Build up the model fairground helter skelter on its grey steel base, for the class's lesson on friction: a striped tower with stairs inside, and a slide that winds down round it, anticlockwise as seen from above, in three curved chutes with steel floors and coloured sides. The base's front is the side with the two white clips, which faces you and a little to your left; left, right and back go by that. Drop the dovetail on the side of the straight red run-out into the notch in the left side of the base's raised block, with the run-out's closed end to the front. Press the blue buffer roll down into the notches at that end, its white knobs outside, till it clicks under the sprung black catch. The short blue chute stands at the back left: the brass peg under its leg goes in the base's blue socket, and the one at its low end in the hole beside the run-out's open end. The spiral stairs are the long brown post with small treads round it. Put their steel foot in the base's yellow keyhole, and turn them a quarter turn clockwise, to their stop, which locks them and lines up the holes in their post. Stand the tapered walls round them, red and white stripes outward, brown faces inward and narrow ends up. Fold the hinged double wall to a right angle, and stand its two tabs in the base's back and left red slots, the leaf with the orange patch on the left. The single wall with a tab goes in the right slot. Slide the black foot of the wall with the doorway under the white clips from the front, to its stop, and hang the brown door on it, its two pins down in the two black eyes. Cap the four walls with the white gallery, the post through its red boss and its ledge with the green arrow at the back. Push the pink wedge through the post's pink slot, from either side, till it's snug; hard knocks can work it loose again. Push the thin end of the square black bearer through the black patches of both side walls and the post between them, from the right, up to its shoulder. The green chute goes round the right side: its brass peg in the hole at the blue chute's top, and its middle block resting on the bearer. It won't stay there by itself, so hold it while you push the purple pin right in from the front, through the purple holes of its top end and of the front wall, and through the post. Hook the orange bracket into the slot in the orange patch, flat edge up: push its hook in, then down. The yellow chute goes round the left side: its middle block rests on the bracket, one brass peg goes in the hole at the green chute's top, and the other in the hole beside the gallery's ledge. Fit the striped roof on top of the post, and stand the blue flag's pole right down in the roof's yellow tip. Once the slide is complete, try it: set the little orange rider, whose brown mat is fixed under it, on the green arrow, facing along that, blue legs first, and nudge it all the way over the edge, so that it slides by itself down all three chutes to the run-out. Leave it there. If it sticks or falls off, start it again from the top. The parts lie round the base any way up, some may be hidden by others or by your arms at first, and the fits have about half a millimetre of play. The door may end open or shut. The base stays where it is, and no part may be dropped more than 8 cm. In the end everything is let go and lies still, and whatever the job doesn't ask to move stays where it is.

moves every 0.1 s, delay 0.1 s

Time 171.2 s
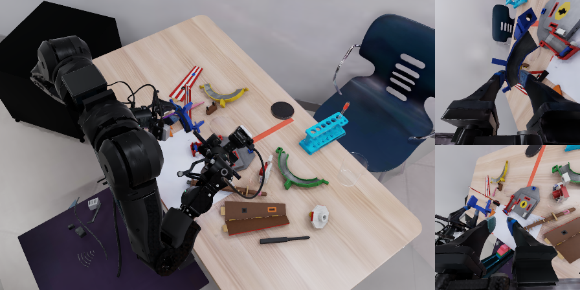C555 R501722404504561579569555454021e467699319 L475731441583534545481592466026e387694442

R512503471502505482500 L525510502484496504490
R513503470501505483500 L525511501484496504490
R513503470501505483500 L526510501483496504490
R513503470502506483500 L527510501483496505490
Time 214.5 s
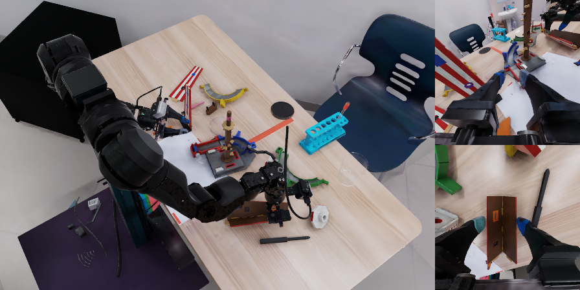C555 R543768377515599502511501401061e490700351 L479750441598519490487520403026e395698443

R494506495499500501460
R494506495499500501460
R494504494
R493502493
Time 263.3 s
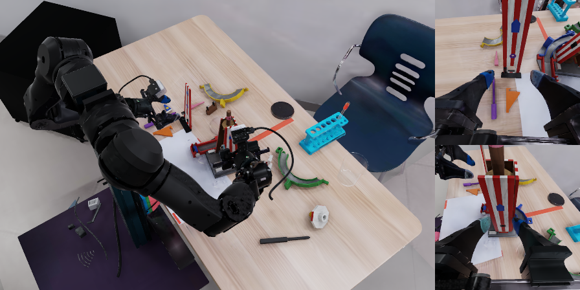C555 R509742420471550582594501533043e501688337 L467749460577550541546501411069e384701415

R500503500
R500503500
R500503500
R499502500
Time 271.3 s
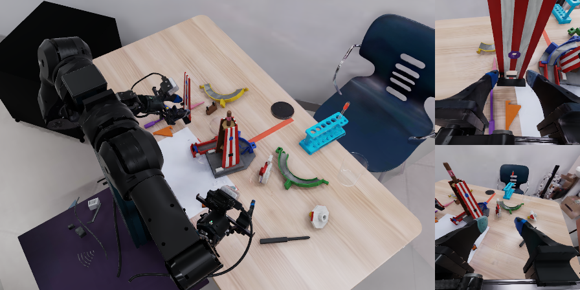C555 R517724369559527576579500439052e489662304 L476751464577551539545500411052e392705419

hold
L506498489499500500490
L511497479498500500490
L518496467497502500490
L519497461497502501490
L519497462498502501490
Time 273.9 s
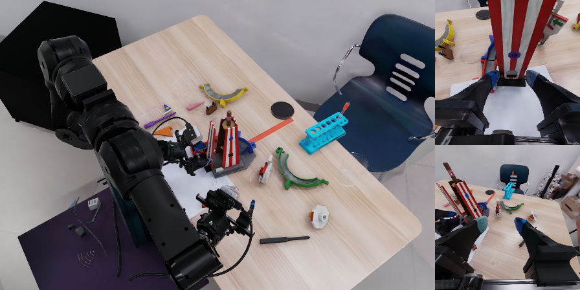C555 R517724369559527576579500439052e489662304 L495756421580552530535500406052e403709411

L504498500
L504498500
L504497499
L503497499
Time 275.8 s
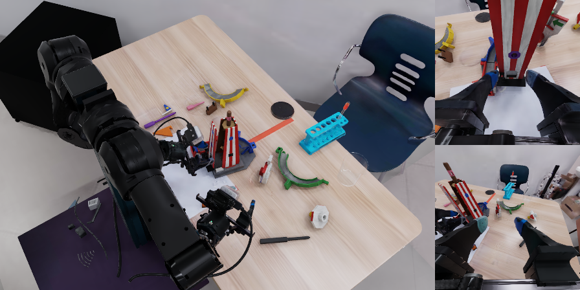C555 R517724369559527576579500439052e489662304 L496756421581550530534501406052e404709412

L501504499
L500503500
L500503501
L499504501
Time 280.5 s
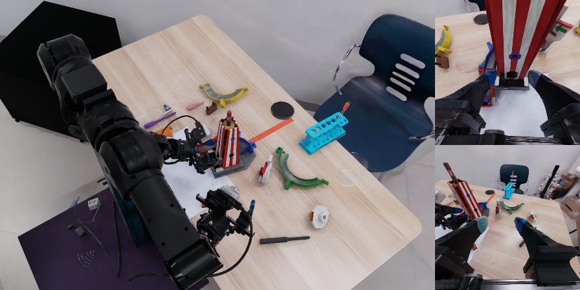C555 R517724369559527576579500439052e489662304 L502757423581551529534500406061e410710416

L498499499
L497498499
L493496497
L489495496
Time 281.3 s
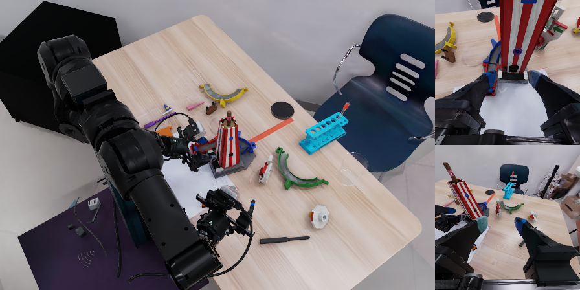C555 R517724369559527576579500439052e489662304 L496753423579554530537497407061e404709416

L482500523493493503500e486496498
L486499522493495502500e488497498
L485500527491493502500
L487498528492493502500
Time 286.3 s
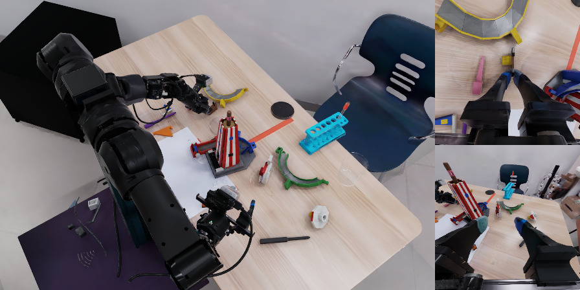C555 R517724369559527576579500439052e489662304 L493771474552584517568472432004e425704438

hold
L497498500
L496496501
L497493502
L494493503
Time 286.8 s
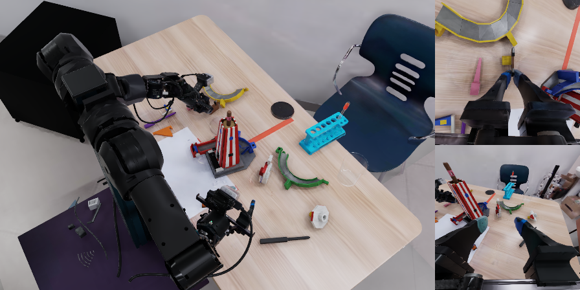C555 R517724369559527576579500439052e489662304 L495769473553583517567471431004e425704438

L495488503
L495484502
L496481502
L496480502
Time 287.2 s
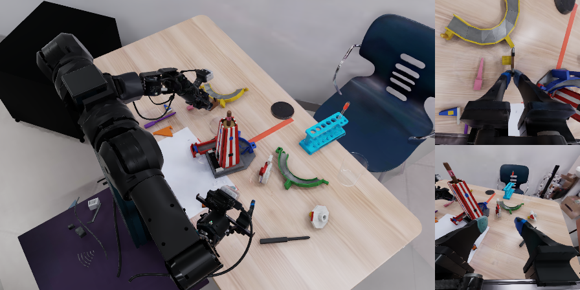C555 R517724369559527576579500439052e489662304 L494763473553583517567471431004e422704438

L496488503
L496496503
L495501502
L495502501
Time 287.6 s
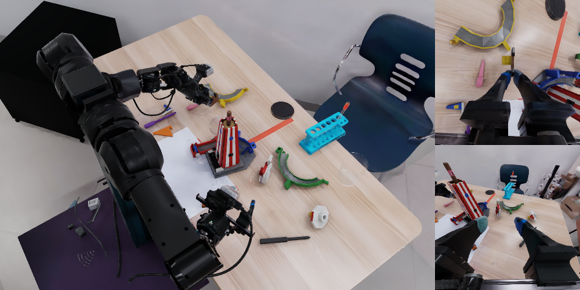C555 R517724369559527576579500439052e489662304 L494759474554583517567471431004e420704439

L495502501
L496501502
L497501502
hold
hold
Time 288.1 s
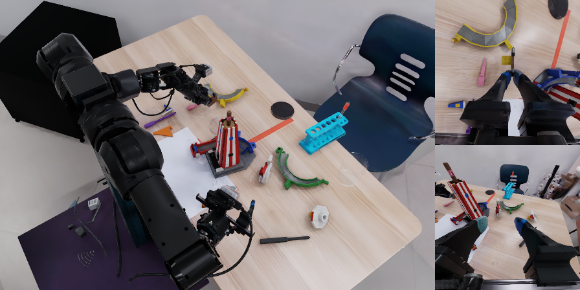C555 R517724369559527576579500439052e489663304 L493759474553583517567472432004e420704439

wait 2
R497501504501498496500 L498495491496500499497
R493502507502495492500 L497489482493500497497
R489503511503493489500 L495484474491500495497
R488504512502493487500 L493483469489500495497
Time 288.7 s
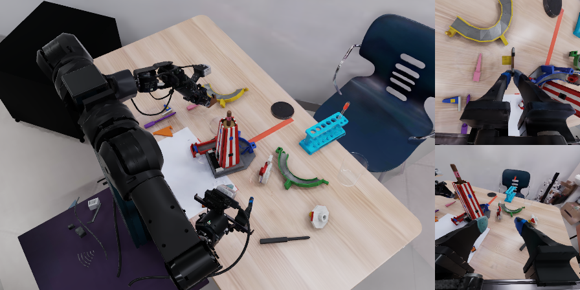C555 R516723371557520579582494443052e489665304 L493756469555583512567465434004e417705438

R490504510502494490500 L493488475491501496497
R490504511502494490500 L493487475491501496497
R490503513502493487500e490520502 L492484471489500496497
R491503512503494490500e490518501 L493486474490500496497
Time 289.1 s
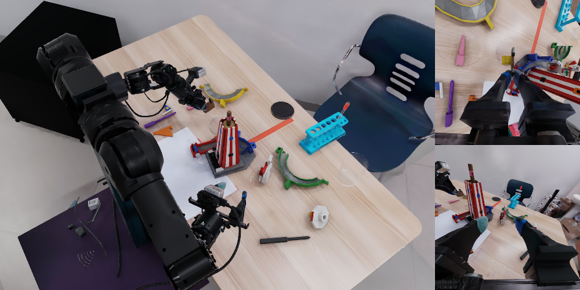C555 R511724376551509585585482451052e487672306 L491750459560580500564452440004e411706434

R493503509502495490500 L493487473490500496497
R490504511502493487500 L493485470488500495497
R491502511502494489500 L494486473490500495497
R492503511502494489485 L494486472490500496497
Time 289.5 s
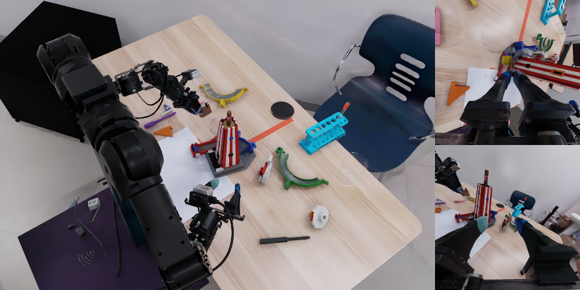C555 R507725380544499590586470458052e484679307 L488744449565575488560440448004e406707430

R489503513503493487485 L494484468488500495497
R491503512503494490492 L496486472490501495497
R491503512502494489500 L494487472490500496497
R490503513502493487500e491516508 L494483468488500495497
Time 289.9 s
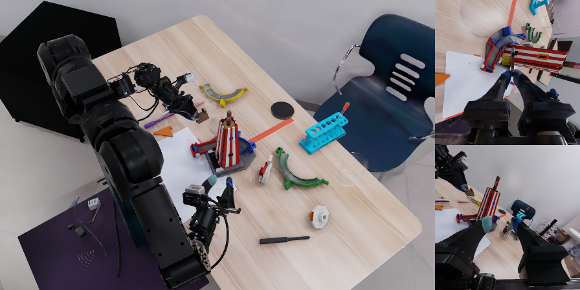C555 R503726385535490593583458465038e483684310 L486738439569569478556430456004e402707425

R490502512503494489500e490515507 L495485472489500495497
R493503510503495489500 L494486472489500496497
R490504512502493487500 L493483469488500495497
R492502512502494489500 L495485472489500495497
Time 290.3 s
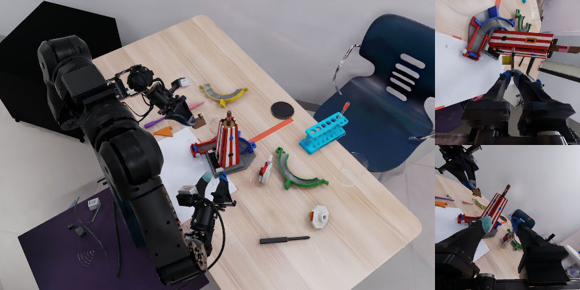C555 R498727389523483596578445471038e481689313 L484732428573560468551421467004e398707419

R490502513503493488500 L495488475490500497497
R486503515503491485500e493516514 L495487475490500496497
R485504518503490483500e492517516 L496486477491500496497e496497477
R489503518504491483500 L496490481493499497497e498497479
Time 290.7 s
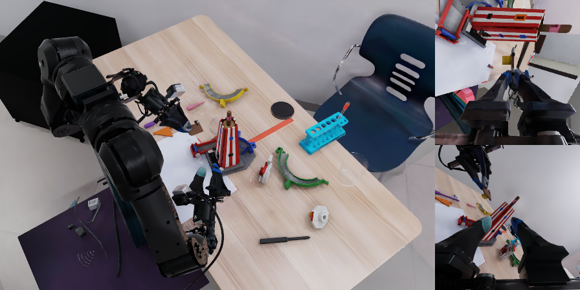C555 R493728395507476597569431478038e480694318 L481726418576552460547414478004e395706413

R487504517504490483500 L499491486494499497497
R488503518504491483500 L499493488495500498497
R492503511502495490500 L500496494
R493502510502495493500e493508509 L500498496
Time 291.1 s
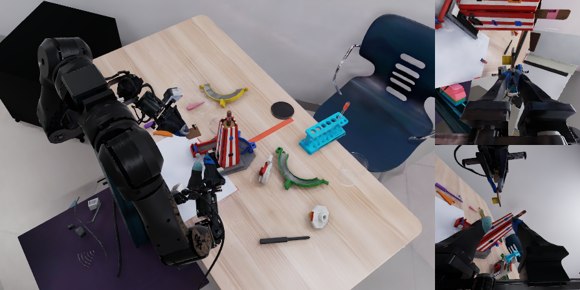C555 R488729401489472595555418482038e480699325 L480724414577547457545412484004e394706408

R491502511502494491500e492509510 L501499498
R497500509502498494500 L501498498
R497500507501499497500 L502498499
R498499508500499497500 L502498499
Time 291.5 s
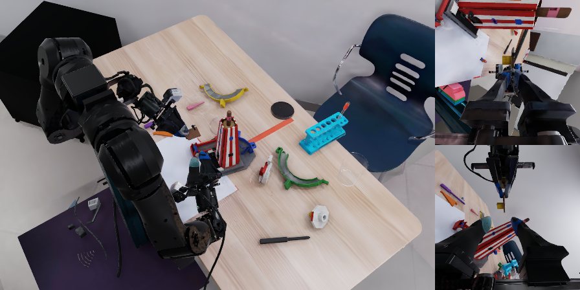C555 R485730404480472594548414484038e479701328 L480724413577547457545412485004e394706408

R497498510501499497500 L501499499
R498498508e493505505
R497497508e490506505
R500497508
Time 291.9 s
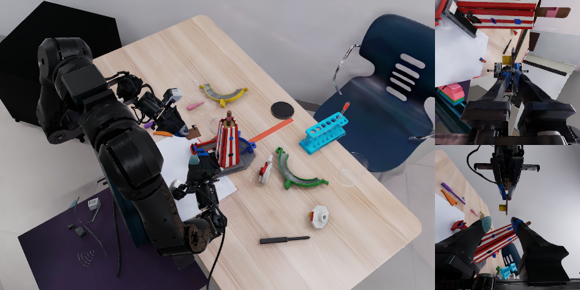C555 R484730407478473594545412485038e478702329 L480724413578546457545412485004e394706408

R498497509
R498497508
R498497505
R499499503
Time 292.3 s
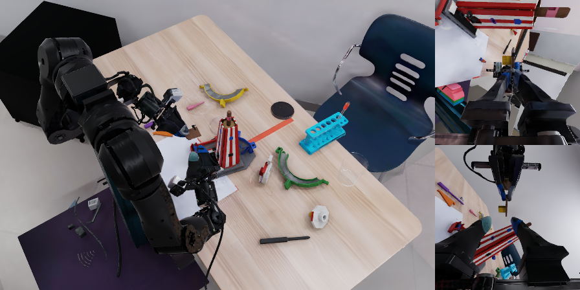C555 R484729409479473594545412484038e477703330 L480724413578546457544412485004e394706408

R500499502
R500499502
R499499502
hold
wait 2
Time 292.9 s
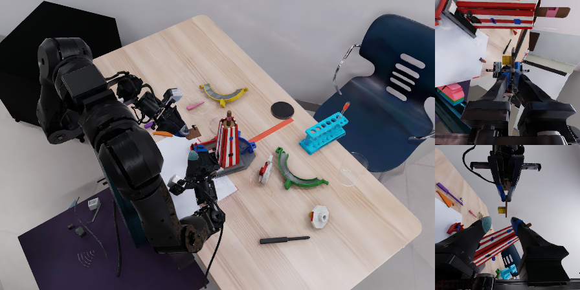C555 R484729409479472594545412484038e476703330 L480724413578546457544412485004e394706408

hold
R499498506500499499500
R498496512
R498494511
R497495509
R497497508e493504504
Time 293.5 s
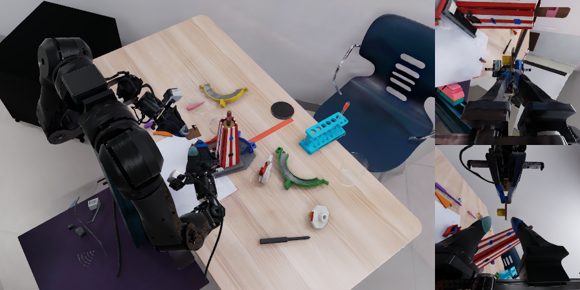C555 R483728413478473594545412485038e477703332 L480724413578546457544412485004e394706408

R497497508e492505505
R500496507
R498498506500499500500
R498498504
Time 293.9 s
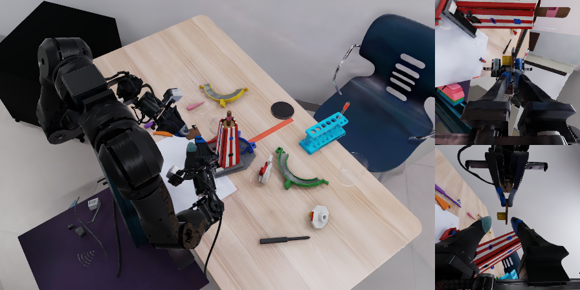C555 R482727416477473593545412485038e475704333 L480724413578546457544412485004e394706408

R499498503
R499498504e493503503
R499497505e492503503
R501496504
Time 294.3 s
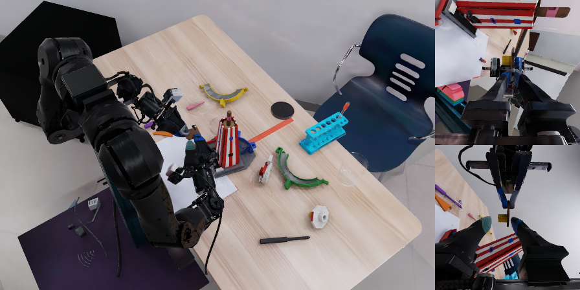C555 R482727417476473593545412486038e474705334 L480724413578546457544412485004e394706408

R499499500500500500462
R499499500500500500462
R500499499500500500476
R500500499500500500480
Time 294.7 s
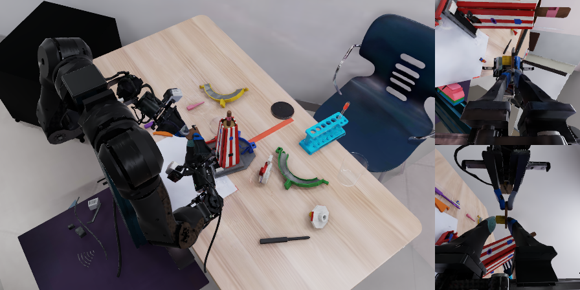C555 R482726418477473593545412485021e473705334 L480724413577546457545412485004e394706408

R500500499500500500480
R500500500500500500480
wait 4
L500500500500500500514
L500500500500500500514
L500500500500500500511
hold
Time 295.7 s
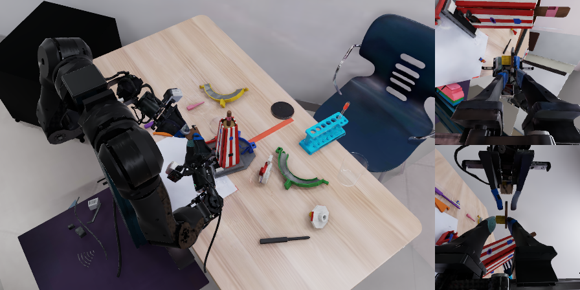C555 R482726418477473593545412485021e473705334 L480723413578546457544412485016e394706408

hold
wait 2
L497498502
L493496504
L485491509
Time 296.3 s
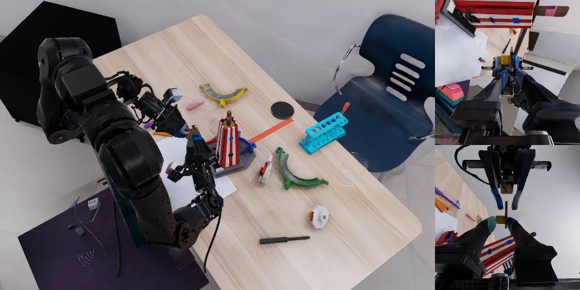C555 R482726418477473593545412485021e473705334 L480723413578545456544411485016e393705408

L477490513
R505498499498501504490 L478490515503500502500
R510496498495502507490 L481492515505501503500
R514494496493503512490 L492495515511504503500
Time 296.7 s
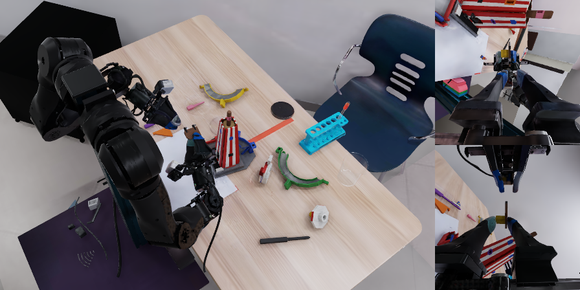C555 R482726418478474594548413487021e473705333 L474718417578546457543411484017e390704409

R516495494492504515490e494496485 L500499516516506503500e506504521
R511499493492505517490e490497486 L505500516519509501500e509505525
R508503491493506517490 L506499515518509500500
R501508491493506518490 L503502516519509500500
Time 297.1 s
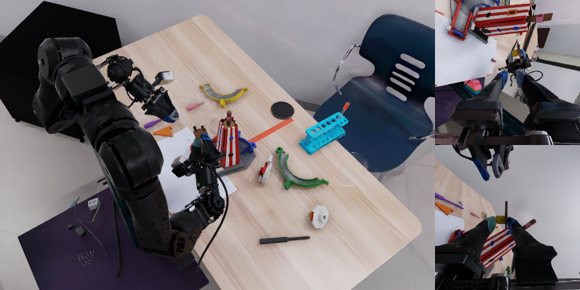C555 R487725416489480597565425492021e471704328 L473718422572556460545418464017e390704416

R498510492493507518490 L501504516519510500500
R495513496493506518490 L501508517518510501500
R494514498493506517490 L502511518518510501500e497492531
R496516502493507517490 L504513518518509501500e498491531
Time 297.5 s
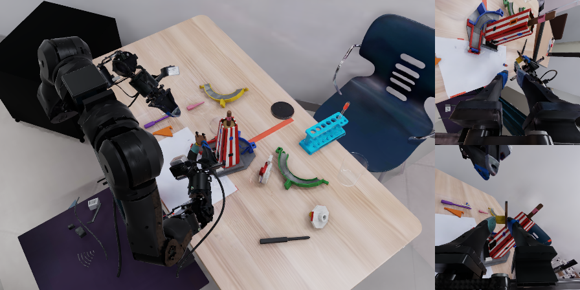C555 R487730414501490599581442493021e466703324 L474720427568565466538429440017e391704425

R495517505493506518490 L504515520519509502500
R497520508492506518490 L508517520518509502500
R499522508492506517490 L512518520518509501500
R500525509492506517490 L516520520518509501500
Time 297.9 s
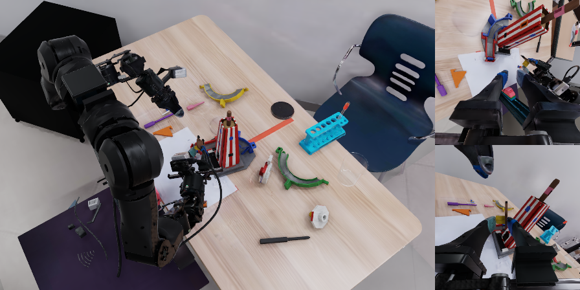C555 R486737416511502599592463491021e462703325 L476727434562574474530447421017e393702434

R502529508491505517490 L518521519518508501500
R505532508491505518490 L520522518517508501500
R508530508493505516490 L519521515516507501500
R506520505495503510490 L514512510510504500500
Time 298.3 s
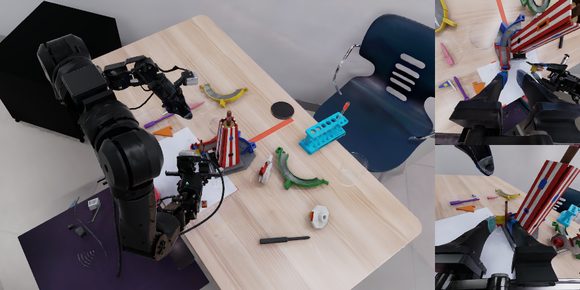C555 R486748419515517597598485487021e461706330 L481737440558580486521469407017e398702438

R505518504496503508490 L512509506508504499500
R505517504496503508490 L511511507509504499500
R504515504497502507490 L509511504507503499500
R507511503498501504490 L507507503505503499500
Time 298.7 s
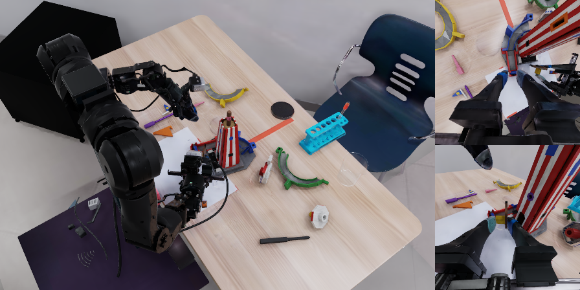C555 R488755420516524596599496484021e461707334 L485742443557582493516480403017e402703439

R508509503499501503490 L505506503505502499500
R509506504499501503490 L505505503504501499500
R506504503 L504504501503501500500
R507502503 L503503502503501500500
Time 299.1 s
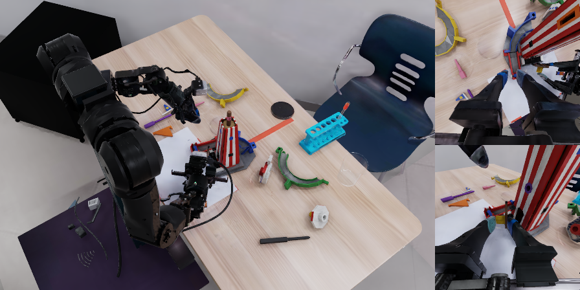C555 R491759421516527595599500484021e463708337 L487745444557582496513486402017e403703439

R507503503 L504502502503501499500
R508501504 L503502503503501499500
R507500503 L503502502
R504499502 L502501502
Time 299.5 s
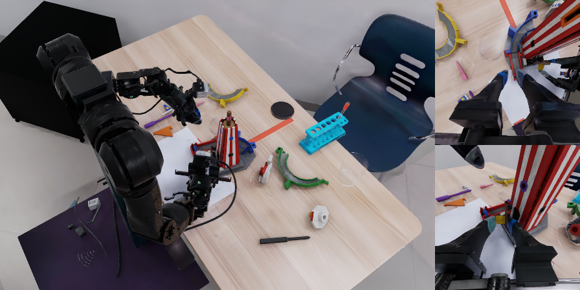C555 R493760422516528595599500484021e464708339 L487746444557582498512489401017e404703439

R502499502 L502499501
L502499501
L502499501
L501499501
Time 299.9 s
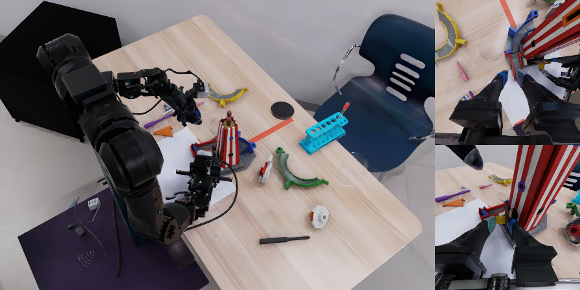C555 R494760422516528595599500484021e465708340 L488746444557582498511489401017e404703439

hold
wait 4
R501501501500501500490
hold
R500500501500502500490
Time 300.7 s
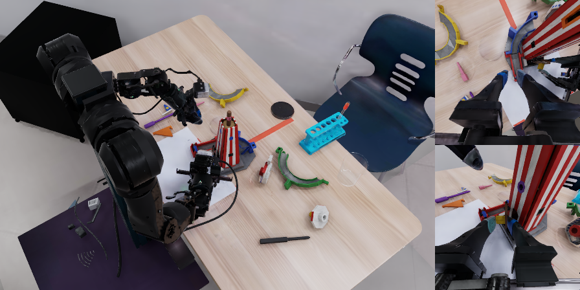C555 R494760423516527595599500483021e465708340 L488746444558582498511490401017e404703439

hold
hold
hold
hold
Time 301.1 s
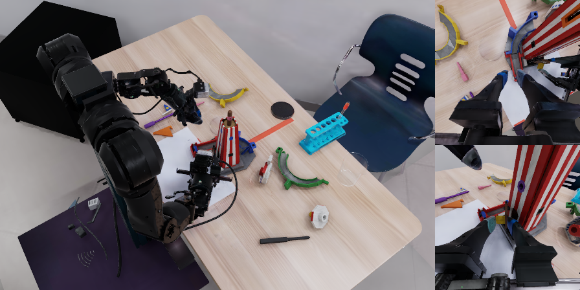C555 R494760423517527595598500482021e465708340 L488746444558582498511490401017e404703439

R500501500500500501490
R498502500
R497504499
R497505500
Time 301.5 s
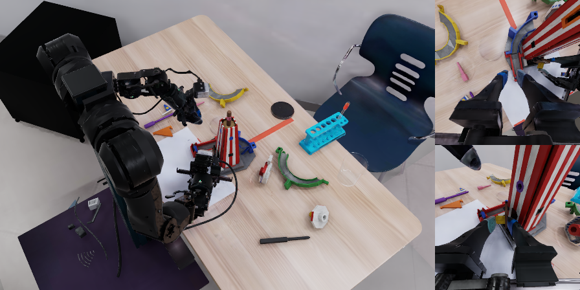C555 R494760423518527595598501481021e465708341 L488746444558582498511490401017e404703439

R498505500
R499504501
R499505501
R499505501
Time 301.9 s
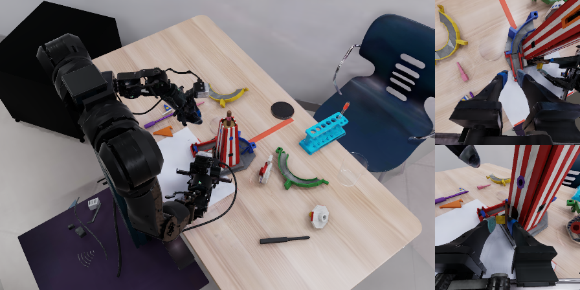C555 R494761423518526595598502481021e465708342 L488746444558582498511490401017e404703439

R500500500500500500490
hold
R499501498
hold
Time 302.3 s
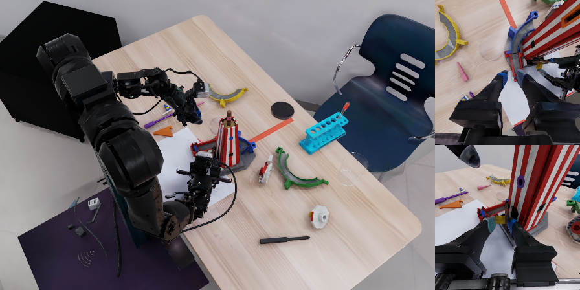C555 R494761423518526595598502481021e465708342 L488746444558582498511490401017e404703439

hold
hold
R500502498498499500490
R500503498496498500490
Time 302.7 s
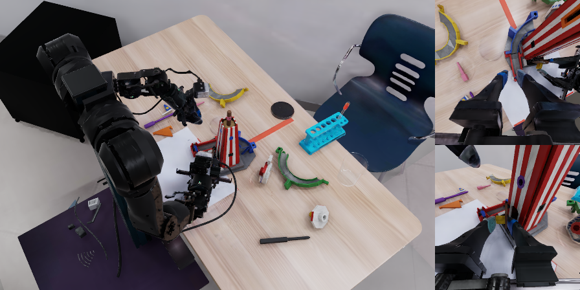C555 R494761423518526595598501481021e465708342 L488746444558582498511490401017e404703439

R500502500497499501490
R500502502
R499503501
R497504499
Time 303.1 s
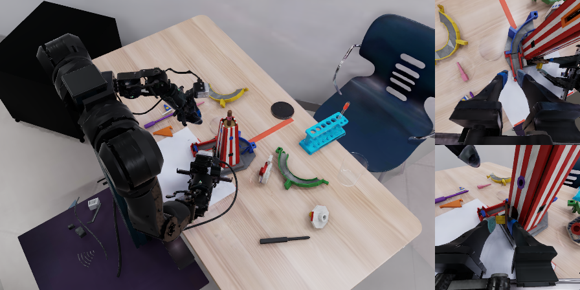C555 R494761423517528594598502481021e465708341 L488746444558582498511490401017e404703439

R497504498
R498503497
R500503497
R502503497
R501502499
R499502501
R498504500
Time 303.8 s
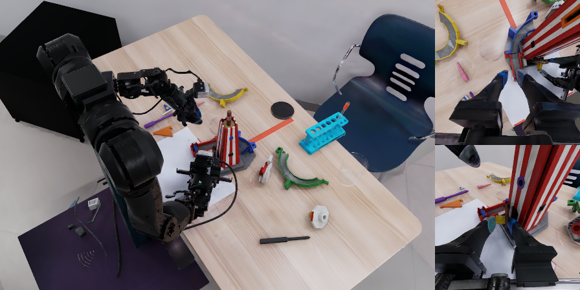C555 R494761423518528594598502481021e465708341 L488746444558582498511490401017e404703439

R499506499499499499490
R499506500
R500507500
R500500500500500500490
hold
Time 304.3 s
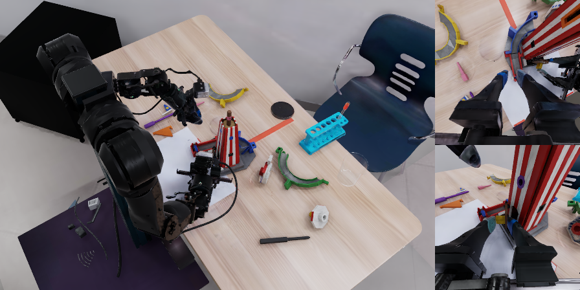C555 R494761423517526595598501482021e465708342 L488746444558582498511490401017e404703439

R500501498
hold
hold
hold
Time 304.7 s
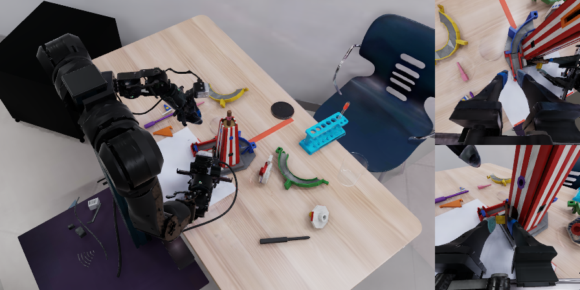C555 R494761423517527595598501482021e465708342 L488746444558582498511490401017e404703439

R500502499499501500490
R500503499497502500490
R501502499
R502502498
R501502500499500500490
